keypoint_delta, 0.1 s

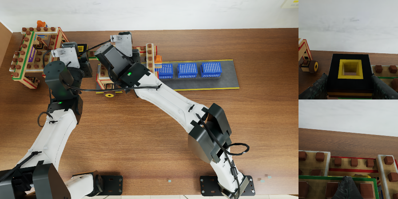R -86 571 417, 2 49 87, 100 -8 3, 0. L -260 547 389, -3 24 97, 100 -1 4, 44. Camera 785, -1 93 36, 100 1 0

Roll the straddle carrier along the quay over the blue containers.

R500500500 L500503501456504497544504500
